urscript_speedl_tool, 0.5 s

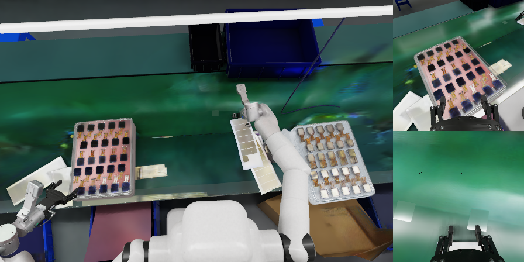R 234 1255 608, -8 91 40, 98 0 20, 43. L -505 1017 176, 32 59 74, 92 1 -40, 70. Camera 1271, 0 93 38, 100 0 0

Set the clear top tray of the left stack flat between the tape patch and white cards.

speedl(in_tool([-0.016, 0.000, -0.005, 0.00, -0.02, 0.02]), a=5) # right
rq_move(101) # right
speedl(in_tool([-0.004, -0.015, 0.018, 0.02, -0.05, -0.05]), a=5) # left
rq_move(149) # left
